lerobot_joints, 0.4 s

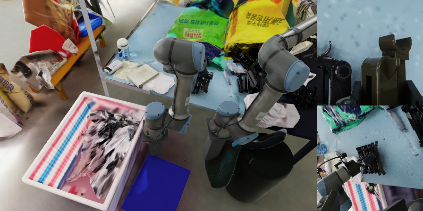R joints -156 -101 -63 -138 128 -41, 206 -592 1213, 38 64 -66, -44 -51 -74, 88. L joints -111 -101 -133 -18 72 -9, 375 -169 814, 16 -41 -90, -31 -89 34, 46. Camera -750 211 1968, 62 -2 -79, -3 -100 0
{"right_j1.pos": -155.6, "right_j2.pos": -101.4, "right_j3.pos": -63.2, "right_j4.pos": -138.1, "right_j5.pos": 128.4, "right_j6.pos": -40.6, "right_grip.pos": 100, "left_j1.pos": -111.1, "left_j2.pos": -101.2, "left_j3.pos": -132.7, "left_j4.pos": -17.5, "left_j5.pos": 71.8, "left_j6.pos": -8.6, "left_grip.pos": 52}

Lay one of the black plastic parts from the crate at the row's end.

{"right_j1.pos": -155.6, "right_j2.pos": -101.4, "right_j3.pos": -63.2, "right_j4.pos": -138.1, "right_j5.pos": 128.4, "right_j6.pos": -40.6, "right_grip.pos": 100, "left_j1.pos": -111.0, "left_j2.pos": -104.0, "left_j3.pos": -133.5, "left_j4.pos": -14.0, "left_j5.pos": 71.6, "left_j6.pos": -8.5, "left_grip.pos": 7}
